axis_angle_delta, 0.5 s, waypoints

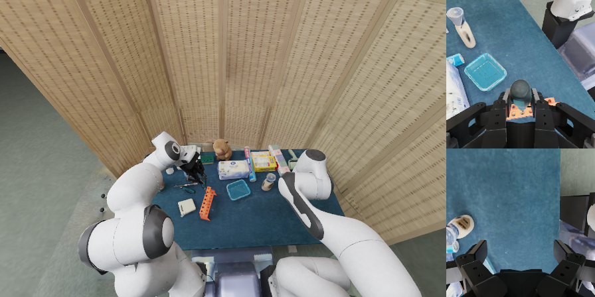R 331 -253 311, -1 -1 -100, -100 -1 1, 85. L 418 196 295, -23 -59 -77, -93 36 0, 25. Camera -76 79 1158, 64 1 -77, 3 -100 1

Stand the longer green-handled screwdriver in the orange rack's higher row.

left position: -0.1 -0.1 -1.9; rotation: -0.26 -0.96 0.13 0.9; gripper: 0.1
